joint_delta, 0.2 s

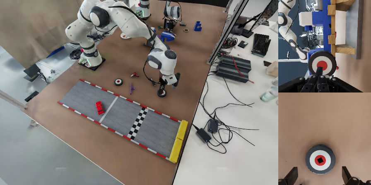R joints 2 46 -6 -84 6 130 -13, 716 -551 57, 0 0 -100, 13 -99 0, 88. L joints 11 46 -26 -123 -96 110 -101, 472 147 110, 6 -100 0, 1 0 -100, 0. Camera 846 -1128 869, -28 48 -83, 87 49 -2

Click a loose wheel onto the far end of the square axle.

R501502499500500504503500
